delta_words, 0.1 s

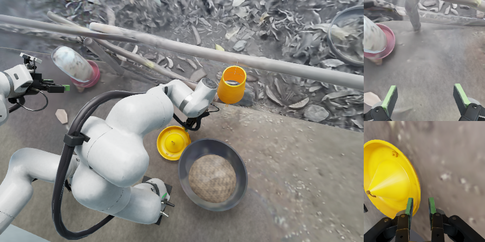R -120 977 226, -37 87 -33, 63 50 60, 30. L -647 649 366, 16 89 42, 94 0 -35, 91. Camera 1031, -15 95 26, 99 16 0

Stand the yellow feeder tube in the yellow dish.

R right 8 up 87 away 1 tipaway 8 cw 9 tipleft 1 open 1 L right 0
